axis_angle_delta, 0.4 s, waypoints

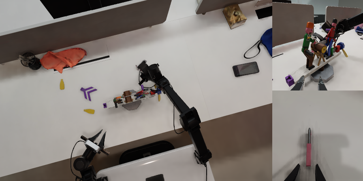R 596 -103 22, 56 33 -76, 52 -85 1, 22. L 285 204 209, 69 -72 -3, -72 -69 1, 19. Camera 277 27 1353, 16 -4 -99, -26 -97 0

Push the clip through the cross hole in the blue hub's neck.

right position: 0.8 0.4 -0.4; rotation: 0.33 -0.94 -0.04 0.7; gripper: 2.2
left position: 0.0 0.0 0.0; gripper: 2.0
